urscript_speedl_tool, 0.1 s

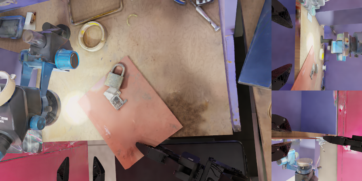R -231 702 -93, -93 0 38, -1 -100 -1, 23. L -426 703 -132, -7 14 99, 100 0 7, 92. Camera 701, -33 94 8, 94 33 0

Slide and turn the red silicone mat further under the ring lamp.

speedl(in_tool([0.013, 0.005, -0.006, -0.04, -0.76, 0.00]), a=5) # right
rq_move(189) # right
speedl(in_tool([0.000, 0.000, 0.000, 0.00, 0.00, 0.00]), a=5) # left
rq_move(0) # left
